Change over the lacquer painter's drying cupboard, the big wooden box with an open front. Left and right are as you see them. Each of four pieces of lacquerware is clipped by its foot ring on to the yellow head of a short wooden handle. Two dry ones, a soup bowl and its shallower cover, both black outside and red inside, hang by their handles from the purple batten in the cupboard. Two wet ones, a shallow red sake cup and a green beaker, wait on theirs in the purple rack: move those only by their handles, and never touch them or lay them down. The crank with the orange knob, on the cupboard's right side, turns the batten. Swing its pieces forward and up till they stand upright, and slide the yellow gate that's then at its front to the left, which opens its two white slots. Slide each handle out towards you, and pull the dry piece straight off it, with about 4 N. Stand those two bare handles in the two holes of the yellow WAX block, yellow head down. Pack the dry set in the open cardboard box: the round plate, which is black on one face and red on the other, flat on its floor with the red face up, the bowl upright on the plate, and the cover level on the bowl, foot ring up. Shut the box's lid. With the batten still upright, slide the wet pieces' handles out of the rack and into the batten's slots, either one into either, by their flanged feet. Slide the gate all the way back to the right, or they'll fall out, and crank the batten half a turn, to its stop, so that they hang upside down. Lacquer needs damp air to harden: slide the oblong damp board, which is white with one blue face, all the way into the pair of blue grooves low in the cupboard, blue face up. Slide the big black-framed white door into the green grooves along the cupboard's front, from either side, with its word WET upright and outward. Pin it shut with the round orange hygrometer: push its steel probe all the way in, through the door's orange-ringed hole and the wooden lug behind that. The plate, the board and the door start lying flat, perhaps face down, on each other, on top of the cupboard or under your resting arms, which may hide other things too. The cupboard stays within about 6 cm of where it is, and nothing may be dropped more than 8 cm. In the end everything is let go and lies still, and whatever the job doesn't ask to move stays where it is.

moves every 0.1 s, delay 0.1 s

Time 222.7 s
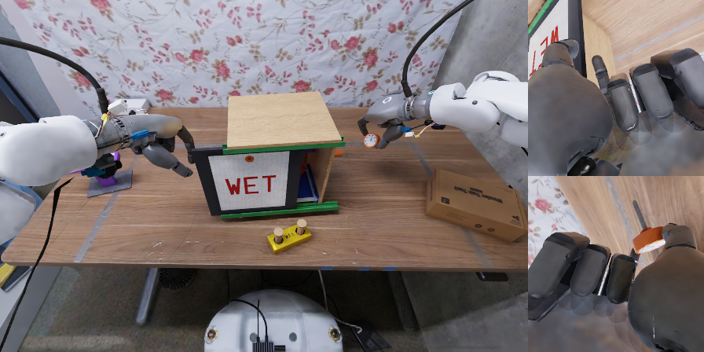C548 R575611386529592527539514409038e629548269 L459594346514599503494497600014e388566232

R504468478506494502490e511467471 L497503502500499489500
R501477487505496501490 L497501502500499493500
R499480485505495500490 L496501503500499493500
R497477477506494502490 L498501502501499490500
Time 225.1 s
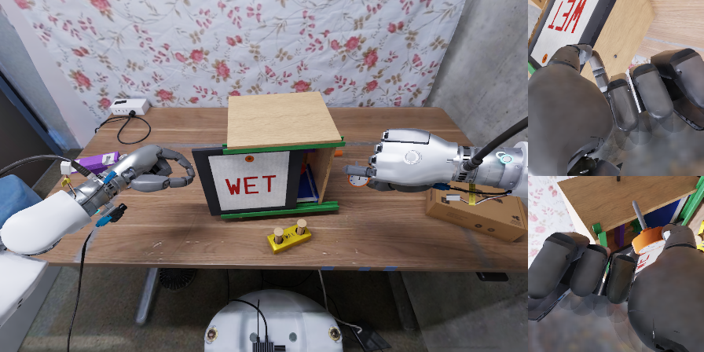C548 R548593336488571569588540474038e625568230 L459602345577564506491501600000e406585218

R476497483509483496490 L513497503
R481493482509484495490 L516497503
R488491486509487496490 L518497503
R492491489508489497490 L518497504
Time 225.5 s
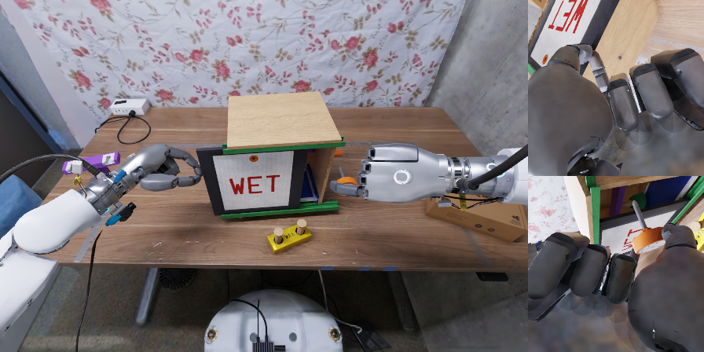C548 R541593330477565572593537496038e625569231 L463602346577564506491501600000e407586218

R497493496505495498490 L518497504
R499494501 L518497503
R501495503 L518497503
R501495503 L517497503
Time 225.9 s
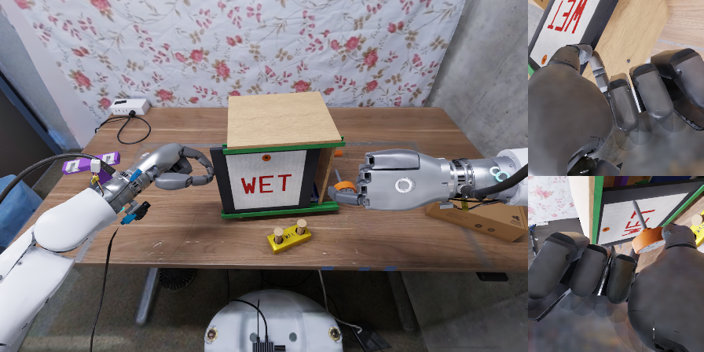C548 R539592326472562574594534506038e625568231 L471602347577564506491501600000e409587219

R500496503 L511497503
R500496503 L509497503
R501496503 L509497504
R501496503 L509496503
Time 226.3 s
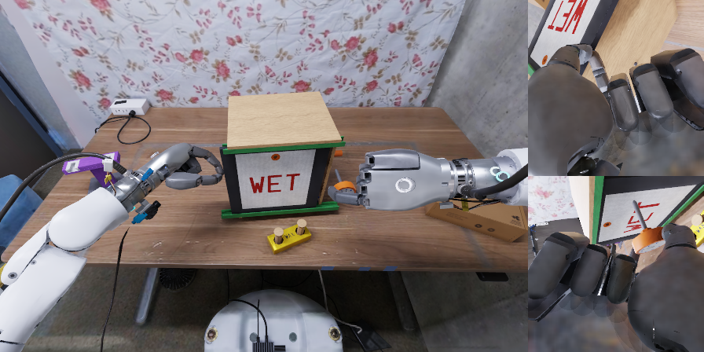C548 R539592326472562574594534506038e625568231 L476602347577564506491501600000e410588220

R501496503 L508496503
R500495503 L507497503
R500495503 L507497503
R500496503 L504497503
